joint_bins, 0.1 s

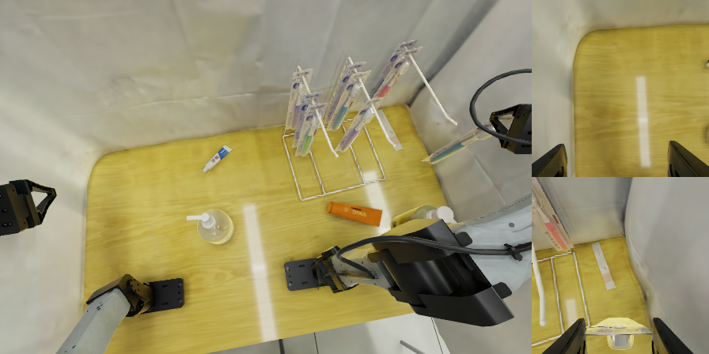R joints -70 94 112 -80 -37 -52, 212 -526 344, 69 -16 -71, -18 -98 5, 41. L joints 22 62 92 -91 9 18, 192 278 327, 50 3 -86, 2 -100 -2, 61. Camera 39 -88 723, 32 -4 -95, -14 -99 -1

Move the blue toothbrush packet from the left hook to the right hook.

129 130 128 127 128 128 98 128 128 128 128 128 128 160
